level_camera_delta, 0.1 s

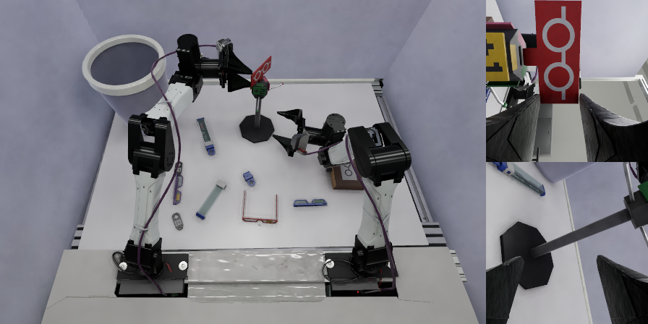R 120 741 562, -97 1 22, 11 -86 50, 85. L 18 560 605, 100 -1 -2, -1 -100 2, 43. Camera 851, 0 87 49, 100 0 0

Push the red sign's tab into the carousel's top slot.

R500500500500500500501 L500509501499500500457
